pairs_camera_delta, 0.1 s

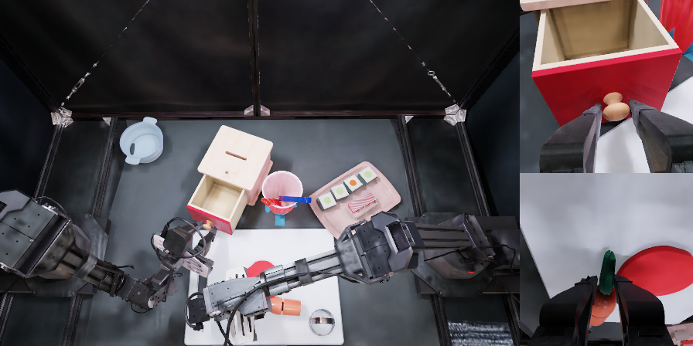R 1 308 860, 39 37 84, -13 -89 44, 11. L -132 136 920, 50 -56 66, 85 47 -24, 23. Camera 937, -2 -45 -89

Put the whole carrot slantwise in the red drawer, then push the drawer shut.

R: position x=-1 y=-2 z=-4 grip=-11 | L: grip=-23
